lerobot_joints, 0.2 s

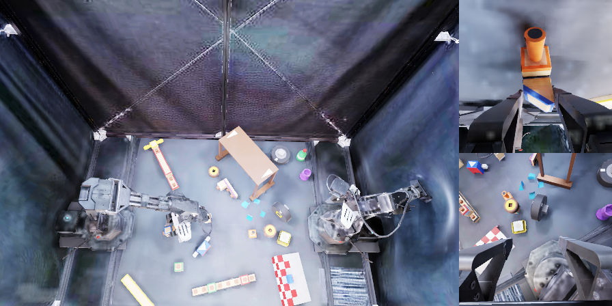R joints 22 -72 43 -17 92 49, 24 -365 254, 12 52 -85, 86 -48 -17, 61. L joints 4 15 23 -9 82 -14, -20 210 53, -18 48 -86, -94 -35 0, 31. Camera -228 6 1245, 42 -3 -91, 1 -100 3
{"right_j1.pos": 21.7, "right_j2.pos": -72.2, "right_j3.pos": 42.6, "right_j4.pos": -17.2, "right_j5.pos": 91.8, "right_j6.pos": 49.4, "right_grip.pos": 100, "left_j1.pos": 3.7, "left_j2.pos": 14.5, "left_j3.pos": 23.2, "left_j4.pos": -9.2, "left_j5.pos": 81.7, "left_j6.pos": -14.1, "left_grip.pos": 51}

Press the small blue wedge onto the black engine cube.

{"right_j1.pos": 21.7, "right_j2.pos": -72.2, "right_j3.pos": 42.6, "right_j4.pos": -17.2, "right_j5.pos": 91.8, "right_j6.pos": 49.4, "right_grip.pos": 100, "left_j1.pos": 3.7, "left_j2.pos": 15.2, "left_j3.pos": 24.1, "left_j4.pos": -8.9, "left_j5.pos": 79.3, "left_j6.pos": -14.0, "left_grip.pos": 29}
